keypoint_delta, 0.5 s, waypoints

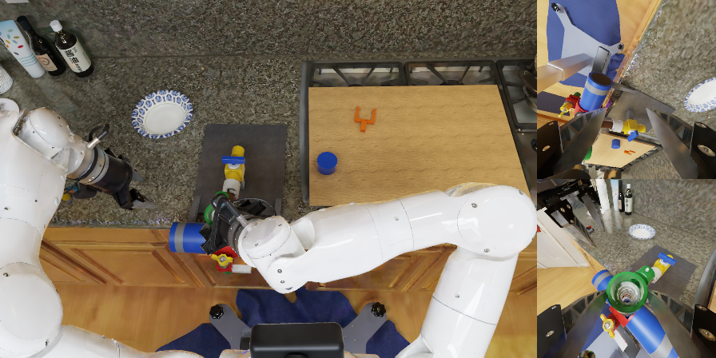R -159 807 359, -47 70 54, 75 0 66, 55. L -335 828 438, 29 95 15, -44 -2 90, 65. Camera 1031, -6 87 49, 100 7 0

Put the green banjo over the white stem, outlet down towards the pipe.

R501512498529495532468495479 L500500499502500498498500506
